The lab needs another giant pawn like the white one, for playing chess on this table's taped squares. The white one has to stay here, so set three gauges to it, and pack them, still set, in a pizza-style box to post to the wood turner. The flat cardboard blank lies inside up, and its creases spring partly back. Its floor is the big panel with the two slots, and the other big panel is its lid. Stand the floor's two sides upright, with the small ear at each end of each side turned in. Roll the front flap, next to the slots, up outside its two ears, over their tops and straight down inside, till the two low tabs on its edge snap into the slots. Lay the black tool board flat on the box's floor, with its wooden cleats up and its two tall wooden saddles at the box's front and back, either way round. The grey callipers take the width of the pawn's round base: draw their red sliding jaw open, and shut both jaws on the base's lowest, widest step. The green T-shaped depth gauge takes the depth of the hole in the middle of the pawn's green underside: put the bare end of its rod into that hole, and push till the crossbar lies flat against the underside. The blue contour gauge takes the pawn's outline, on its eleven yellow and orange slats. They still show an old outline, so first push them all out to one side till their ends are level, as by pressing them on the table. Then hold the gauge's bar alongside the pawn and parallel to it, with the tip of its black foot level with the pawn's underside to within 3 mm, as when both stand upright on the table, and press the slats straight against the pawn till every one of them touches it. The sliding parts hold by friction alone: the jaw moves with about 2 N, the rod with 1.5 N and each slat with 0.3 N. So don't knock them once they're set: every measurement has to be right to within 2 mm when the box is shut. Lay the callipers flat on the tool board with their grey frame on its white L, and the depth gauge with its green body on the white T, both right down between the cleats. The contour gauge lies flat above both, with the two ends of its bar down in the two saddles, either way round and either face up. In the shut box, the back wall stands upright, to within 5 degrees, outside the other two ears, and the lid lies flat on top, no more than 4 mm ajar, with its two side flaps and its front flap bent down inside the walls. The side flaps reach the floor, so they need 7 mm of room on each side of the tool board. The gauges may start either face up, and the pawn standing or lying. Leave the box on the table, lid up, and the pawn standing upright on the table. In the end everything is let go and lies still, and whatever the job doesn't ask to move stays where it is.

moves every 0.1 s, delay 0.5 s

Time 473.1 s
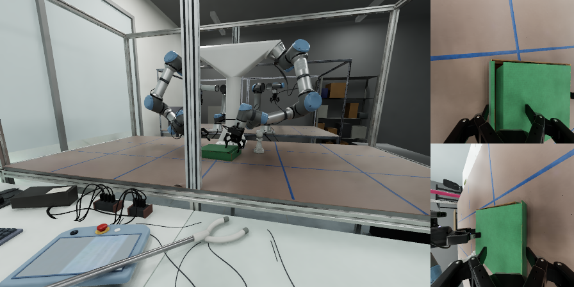C511 R485570577564571471435571528088 L528577559473596512412471538087

L500500500
hold
hold
L501498500
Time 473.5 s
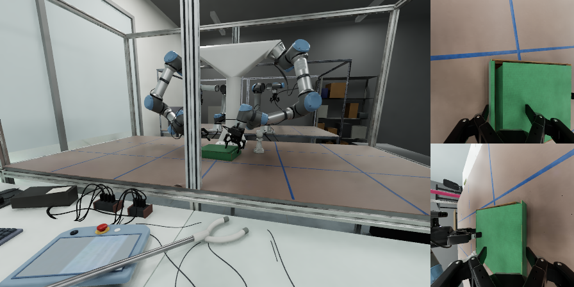C511 R485570577564571471435571528088 L528578559473595512413470538087

L501497500
L501496500
L501497500
L501497499
R501499500 L501498499
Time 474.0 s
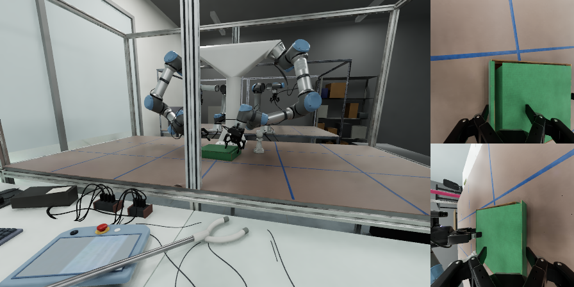C511 R485570577564571471435571528088 L527578559473595512413470538088

R502499500 L501499499
R502499499 L501499498
R503499499 L501499498
R503499499
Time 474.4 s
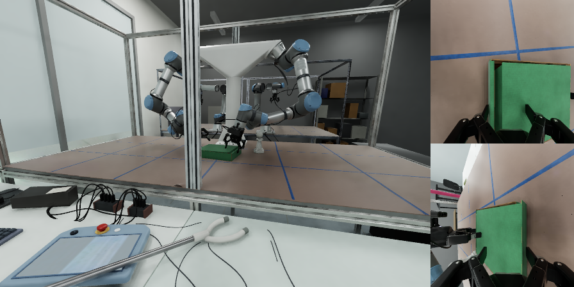C511 R485570577564571471435571528088 L527577559473595512413470538088

R504499499
R504499498
R505500498
R505500498
R505500498
R504501499
R505501499
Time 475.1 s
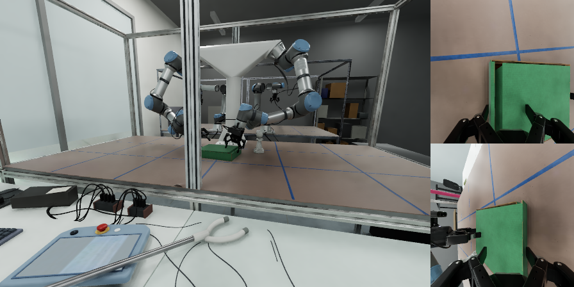C511 R485570577564571471435571528088 L528577559473596512413470538088

R505501499
R504501500
R504501500
R504501500
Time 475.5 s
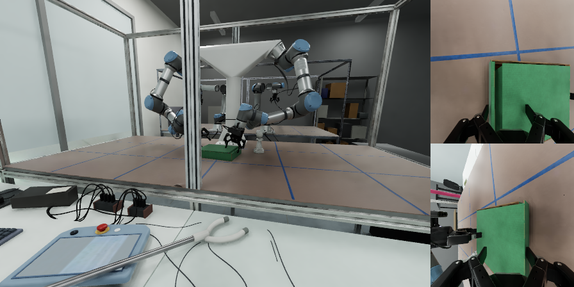C511 R486570576565571471435571528088 L528577559473596512413470538088

R505501499
R505501499
R505501499
R505501499
